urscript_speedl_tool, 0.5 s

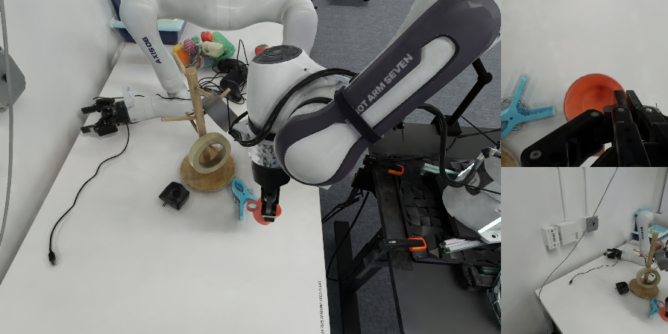R 40 588 310, 1 98 -21, -12 -20 -97, 6. Camera 752, 0 80 59, 100 0 0

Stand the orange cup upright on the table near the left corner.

speedl(in_tool([0.028, 0.040, 0.106, 0.37, 0.54, 0.23]), a=5)
rq_move(255)
